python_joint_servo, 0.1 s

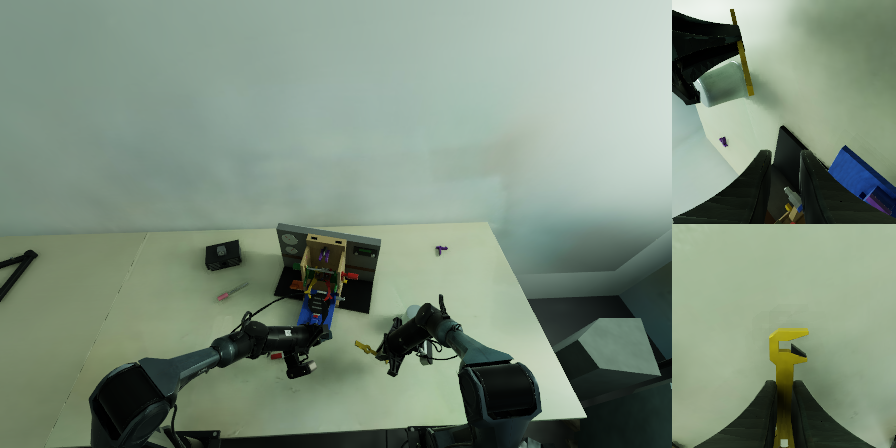R joints 5 93 -38 37 51 87, 213 -187 65, -7 45 -89, -94 28 21, 9. L joints -40 97 -44 84 -24 42, 247 -28 123, 25 -73 -64, 4 67 -74, 19. Camera -54 -41 936, 66 -3 -75, -3 -100 1
right.servo_j([0.084, 1.614, -0.664, 0.646, 0.885, 1.512])
right.gripper.move(0.009)
left.servo_j([-0.701, 1.688, -0.770, 1.458, -0.413, 0.728])
left.gripper.move(0.019)

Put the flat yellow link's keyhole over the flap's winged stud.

right.servo_j([0.135, 1.638, -0.606, 0.867, 0.852, 1.578])
right.gripper.move(0.000)
